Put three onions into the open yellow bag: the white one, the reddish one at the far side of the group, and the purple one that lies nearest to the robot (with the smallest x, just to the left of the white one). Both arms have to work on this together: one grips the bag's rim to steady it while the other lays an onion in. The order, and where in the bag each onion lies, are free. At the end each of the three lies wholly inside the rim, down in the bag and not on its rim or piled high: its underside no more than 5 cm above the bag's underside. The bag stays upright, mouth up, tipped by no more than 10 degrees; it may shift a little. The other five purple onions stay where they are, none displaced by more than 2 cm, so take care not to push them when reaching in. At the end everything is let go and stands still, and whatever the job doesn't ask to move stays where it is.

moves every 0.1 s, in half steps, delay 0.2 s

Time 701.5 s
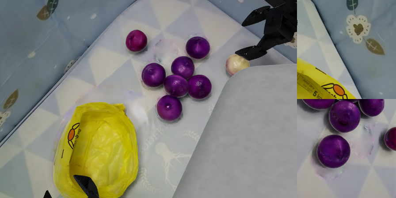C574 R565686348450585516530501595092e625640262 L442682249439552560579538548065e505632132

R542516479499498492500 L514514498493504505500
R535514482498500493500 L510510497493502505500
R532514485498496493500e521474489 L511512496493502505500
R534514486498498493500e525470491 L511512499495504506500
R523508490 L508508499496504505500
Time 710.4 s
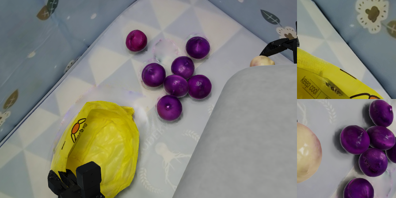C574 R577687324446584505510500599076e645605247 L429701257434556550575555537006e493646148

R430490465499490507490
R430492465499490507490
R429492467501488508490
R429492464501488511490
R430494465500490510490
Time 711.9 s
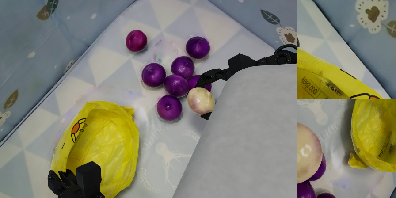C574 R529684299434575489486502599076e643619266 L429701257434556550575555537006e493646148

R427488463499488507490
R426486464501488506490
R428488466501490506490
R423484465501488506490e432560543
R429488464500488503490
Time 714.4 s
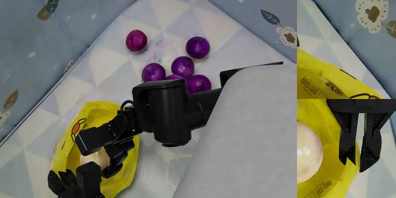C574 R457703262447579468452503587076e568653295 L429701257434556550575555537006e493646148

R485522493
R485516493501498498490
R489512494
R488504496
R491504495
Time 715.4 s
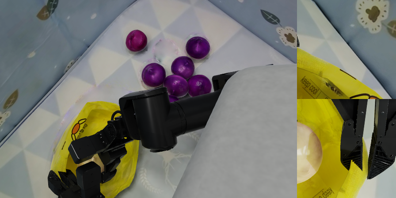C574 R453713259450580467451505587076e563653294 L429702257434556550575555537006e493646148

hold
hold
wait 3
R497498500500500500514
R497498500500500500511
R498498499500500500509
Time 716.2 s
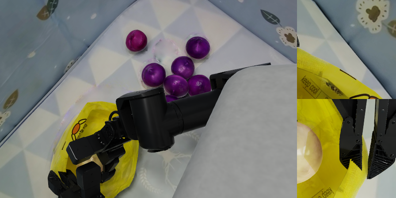C574 R452713259451581468450504586076e561652294 L429702257434556550575555537006e493646148

hold
hold
hold
hold
R512472507499502504500
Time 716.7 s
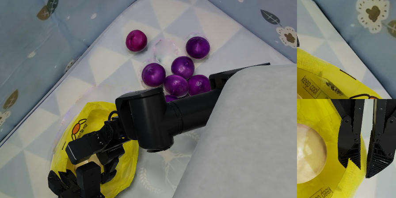C574 R452713259451581468450504587086e563652295 L430702257434556550575555537006e493646148

R523444513498502506500
R531424519497504508500
R534412519497504510500
R538410523497504510500
R541414525497506510500
R542434534498510509500
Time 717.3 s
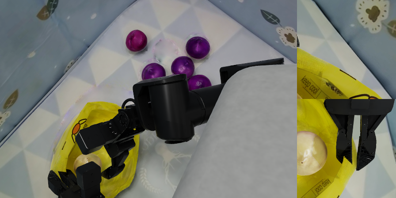C574 R460694264444577468453503588086e571652298 L430702257434556550575555537006e493646148

R547456537497510508500
R551478545498512506500
R553494549499514504500
R553504549498516503500
R554508551498518503500
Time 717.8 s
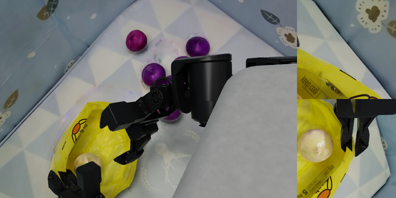C574 R470684273437572472460501592086e584652299 L430702257434556550575555537006e493646148

R556508552499518502500
R557510550499516502500
R558508549500516503500
R562512547500516500500
R562510544500516500500
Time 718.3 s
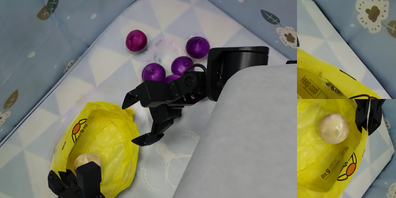C574 R483684286431570481474501596086e604649293 L430702257434556550575555537006e493646148

R561510546500516500500
R563510542498516499500
R566510542500516497500
R567510538500516497500
R567510535500516497500
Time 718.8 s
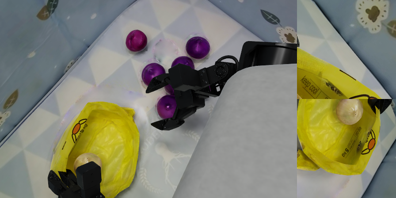C574 R497686298428569491488500599086e622642283 L430702257434556550575555537006e493646148

R568510533500516497500
R569508532499514494500
R570508530499514494500
R569506529499514494500
R573510524499516492500
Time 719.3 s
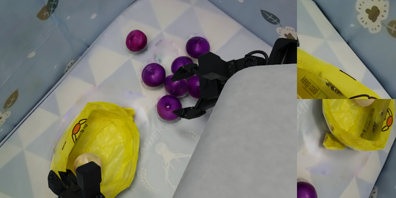C574 R514688307429570501501500600086e633633271 L430702257434556550575555537006e493646148

R570506525501516493500e519466444
R571506523499514494505
R571508526499514492505
R568512523499514492500
R555510518499512494500
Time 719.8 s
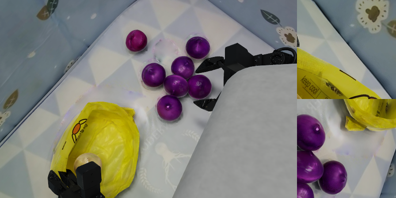C574 R531689313433574509514500599088e639624258 L430702257434556550575555537006e493646148

R547512514498510493500
R527506508498504496500
R518508506498502496500
R521512506498504496500
R521512506499504494500
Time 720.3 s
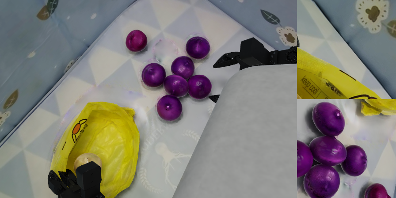C574 R542691317438577514522500598091e640620252 L430702257434556550575555537006e493646148

R518512504
R512508504500502497500
R510510503
R506512502500502497500e506496515
R506514502e506498518
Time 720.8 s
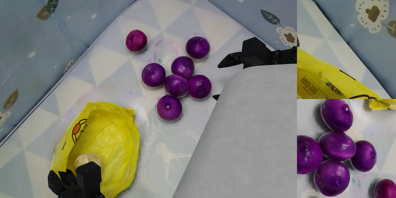C574 R545693318441579515524500597091e641619252 L430702257434556550575555537006e493646148

R504514498498500496500
R502510497
hold
hold
hold
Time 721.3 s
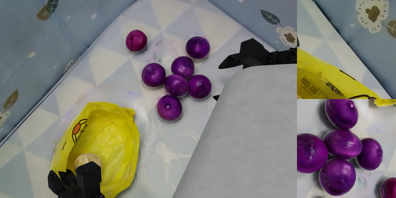C574 R546696319443581515525500597091e641619254 L430702257434556550575555537006e493646148

hold
R495508503
R491518505
R487528507500498500500
R482532506
R478540505
R475544506
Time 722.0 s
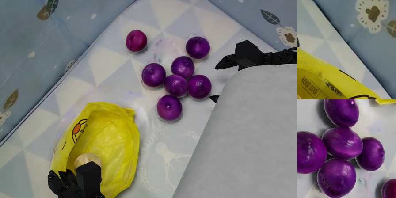C574 R544700320443581515525500597091e640622257 L430702257434556550575555537006e493646148

R478540505
R488520503
R489516501
R489520504
R489520501
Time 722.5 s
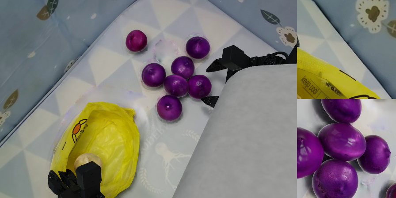C574 R540708321443581515524500597091e637628261 L430702257434556550575555537006e493646148

R492518501
R493514502
R496510502
R493510502
R494512501
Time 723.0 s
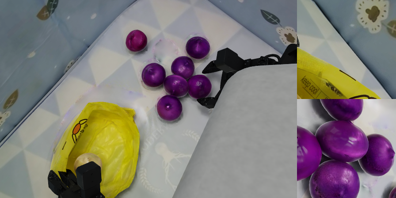C574 R537713322443581515524500597091e635630263 L430702257434556550575555537006e493646148

R493512502
R496508502
hold
hold
hold
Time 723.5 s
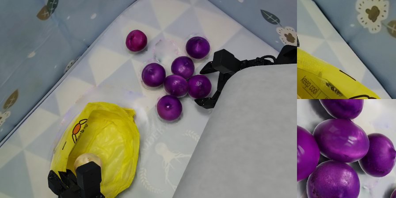C574 R536715322443581515524500597091e634632264 L430702257434556550575555537006e493646148

hold
R500500500500500497460
R500500500500500497460
R497496500502498501463
R501500498500500500476
R503500500498500499476
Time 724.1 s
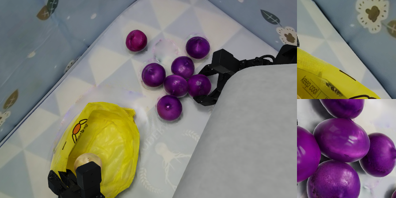C574 R536715322443581515524500597073e634632264 L430702257434556550575555537006e493646148

R500500500500500500476
R506490499
R510480497
R512462497
R514452496499496502490
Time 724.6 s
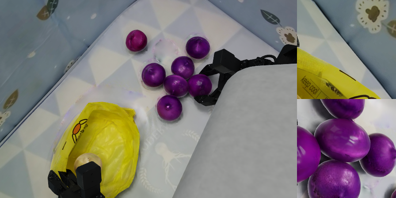C574 R537714322443581515524499597073e635631264 L430702257434556550575555537006e493646148

R509426495500488503490
R509406495502484504490
R490406487502480507490
R480418474502476507490
R461442462501474508490
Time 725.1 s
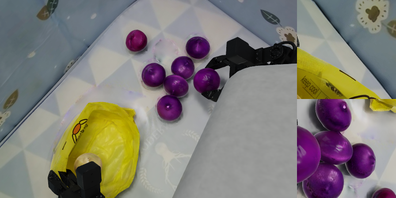C574 R539697320440580509515501599073e640624264 L430702257434556550575555537006e493646148

R452466457499476507490
R446484452498478506490e490518533
R442490451499480507490e485522534
R440494450498480509490
R440496450498478506490
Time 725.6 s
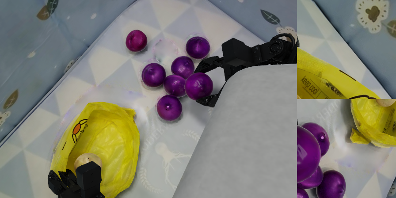C574 R529686310435576496495501600073e641623272 L430702257434556550575555537006e493646148

R443498452498480503490
R442496454499480504490
R440496453499478504490
R443498452498478503490
R442496454499480502490
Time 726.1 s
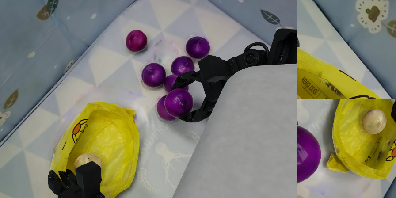C574 R514686298434573483477502597073e634630284 L430702257434556550575555537006e493646148

R442496451498480499490
R439494452500478500490
R440494453500478500490
R442496454500478497490
R439494452500478497490
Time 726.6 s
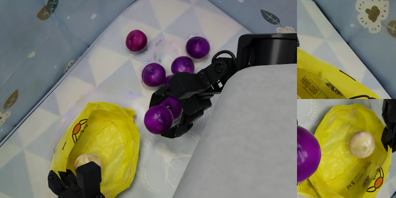C574 R500686286439574470460504592073e619639299 L430702257434556550575555537006e493646148

R438494453502480497490
R440494453504480495490
R442498451504478495490
R440506453504478495490
R447524458502480494490
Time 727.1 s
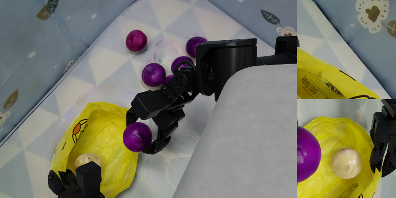C574 R485686272450577460443506582073e593645309 L430702257434556550575555537006e493646148

R453534463502482491490
R464550471503486490490
R470558476502488491490
R484564485500492490490e470508484
R490556490502494491490e478508483
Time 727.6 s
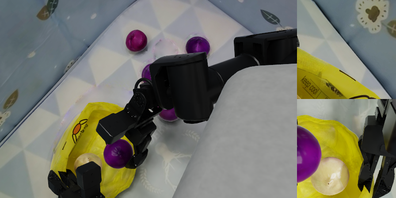C574 R474696264462581455432509573073e574646312 L430702257434556550575555537006e493646148

R493544489501496493490
R495534491
R494526495500498497490
R497524495
R497518495500498497490
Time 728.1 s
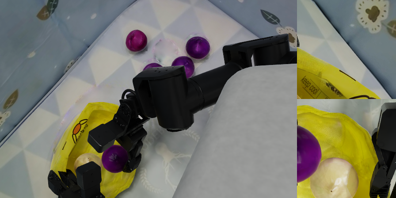C574 R472707262468583454431512571073e570647309 L430702257434556550575555537006e493646148

R497512495
R495510496
R495510496501498498490
R497512498
R497510495
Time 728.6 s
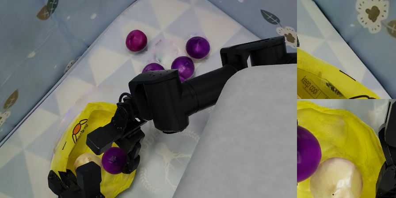C574 R472711261470584454430514570073e568647308 L430702257434556550575555537006e493646148

R497508498498498499490
R498504496
hold
R498498496
hold
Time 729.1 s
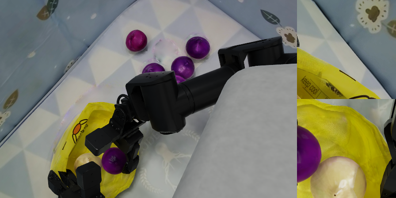C574 R471713261471584454430514570073e567647308 L430702257434556550575555537006e493646148

hold
hold
hold
R500500500500500500514
R500500500500500500513
R500500500500500500510
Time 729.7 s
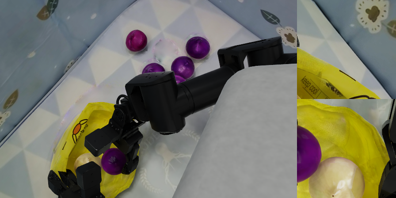C574 R471713261471584454430514570073e567647308 L430702257434556550575555537006e493646148

hold
hold
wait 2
R506470505500502503500
R513440510499506507500
R513414516499508514500
